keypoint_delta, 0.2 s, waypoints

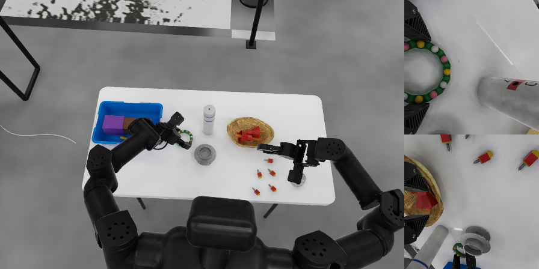R 287 1145 490, -55 74 39, -79 -61 4, 36. L -73 1291 612, 40 87 30, 61 0 -79, 92. Camera 1298, 1 90 44, 100 -1 0

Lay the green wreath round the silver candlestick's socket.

R500500500496497500503503500 L500497500492500511509500489
